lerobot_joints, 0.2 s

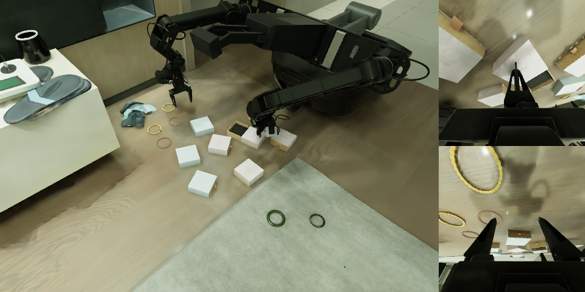R joints -17 104 -48 -39 28 95, 249 -384 58, 2 21 -98, -99 16 2, 84. L joints -47 135 -51 -69 36 -74, 115 29 52, 9 -15 -98, 88 -46 15, 0. Camera 862 617 948, -45 -52 -73, -76 65 0
{"right_j1.pos": -16.7, "right_j2.pos": 104.0, "right_j3.pos": -48.2, "right_j4.pos": -38.6, "right_j5.pos": 28.0, "right_j6.pos": 94.8, "right_grip.pos": 83, "left_j1.pos": -46.5, "left_j2.pos": 135.3, "left_j3.pos": -51.5, "left_j4.pos": -69.1, "left_j5.pos": 36.3, "left_j6.pos": -73.8, "left_grip.pos": 0}

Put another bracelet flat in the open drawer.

{"right_j1.pos": -24.7, "right_j2.pos": 108.6, "right_j3.pos": -57.9, "right_j4.pos": -33.3, "right_j5.pos": 33.7, "right_j6.pos": 96.5, "right_grip.pos": 84, "left_j1.pos": -46.5, "left_j2.pos": 135.3, "left_j3.pos": -51.5, "left_j4.pos": -69.1, "left_j5.pos": 36.3, "left_j6.pos": -73.8, "left_grip.pos": 0}
